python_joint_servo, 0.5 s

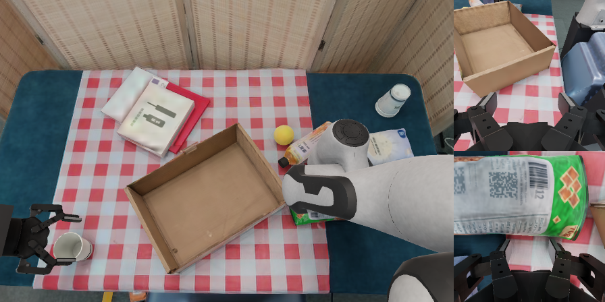R joints -8 20 6 -139 -6 159 133, 485 -266 23, 0 -1 -100, -9 100 -1, 50. L joints -6 -11 47 -153 -34 108 101, 301 319 175, 4 -77 -63, -100 -6 1, 80. Camera 217 -30 869, 40 1 -92, 1 -100 -1
right.servo_j([-0.145, 0.355, 0.100, -2.432, -0.111, 2.775, 2.316])
right.gripper.move(0.050)
left.servo_j([-0.104, -0.186, 0.813, -2.667, -0.591, 1.894, 1.765])
left.gripper.move(0.080)

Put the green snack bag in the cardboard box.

right.servo_j([-0.203, 0.286, 0.121, -2.563, -0.102, 2.839, 2.163])
left.servo_j([-0.124, -0.437, 0.589, -2.887, -0.597, 2.161, 1.490])
